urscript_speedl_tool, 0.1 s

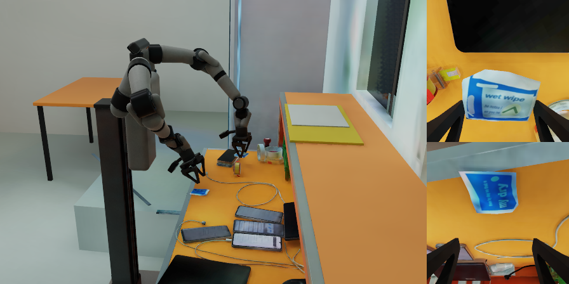R -56 758 1644, 49 86 -15, 29 0 96, 73. L 141 760 1929, 7 100 -3, 36 0 93, 68. Camera 828, 0 34 94, 100 0 0

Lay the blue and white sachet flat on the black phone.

speedl(in_tool([0.000, 0.000, 0.000, 0.00, 0.00, 0.00]), a=5) # right
rq_move(45) # right
speedl(in_tool([0.125, 0.056, 0.005, -0.01, -0.01, -0.24]), a=5) # left
rq_move(73) # left
